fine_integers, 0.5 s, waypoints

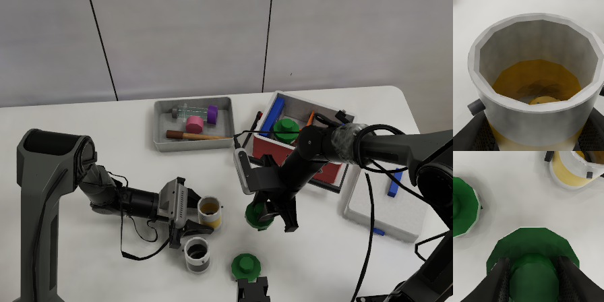R 224 -82 104, -2 40 -91, 99 14 4, 28. L 260 25 20, -10 -90 -42, -99 11 1, 50. Camera -211 34 919, 58 -6 -81, -10 -99 0
22421,-8194,10363,-18375,-21408,-4271,2768,26016,2524,2045,14258,-15836,9012,4961

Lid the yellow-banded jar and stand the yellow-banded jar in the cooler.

24494,-2608,14864,-17464,-21200,-5808,0,26022,2540,2040,14281,-15837,8991,891
